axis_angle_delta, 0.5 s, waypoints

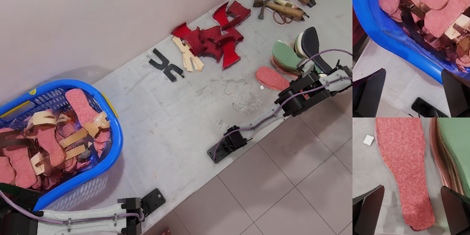R 44 -631 69, 76 4 -65, 14 -98 11, 87. L 191 473 330, 56 38 -74, 57 -82 0, 87. Camera -39 85 1074, 25 -18 -95, -58 -81 0

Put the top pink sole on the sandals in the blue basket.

right position: -0.4 -0.5 -6.1; rotation: -0.21 0.90 -0.39 2.4
left position: 0.0 0.0 0.0
